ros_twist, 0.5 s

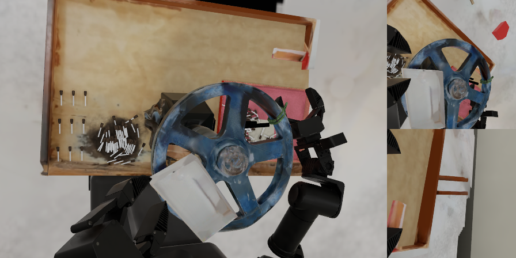R 474 -324 115, 92 27 -27, 28 -96 -1, 94. L 316 139 498, 30 -48 -82, -85 -53 1, 36. Camera 460 204 905, -12 -29 -95, 3 -96 29

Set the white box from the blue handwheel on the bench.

right_twist: {linear: {x: 0.000, y: 0.000, z: 0.000}, angular: {x: 0.00, y: 0.00, z: 0.00}}
right_gripper: {position: 0.094}
left_twist: {linear: {x: -0.015, y: -0.021, z: 0.008}, angular: {x: 0.06, y: 0.04, z: -0.07}}
left_gripper: {position: 0.036}
